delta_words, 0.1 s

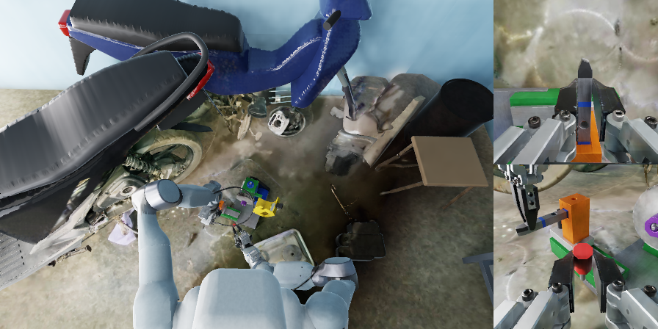R -53 1416 343, -49 31 82, 86 0 51, 16. L -162 1433 388, -4 100 -8, -93 -1 38, 12. Camera 1557, 1 90 44, 100 -1 0

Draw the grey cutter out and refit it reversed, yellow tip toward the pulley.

R right 0 tipaway 0 close 16 L right 3 down 1 away 7 tipaway 0 close 12
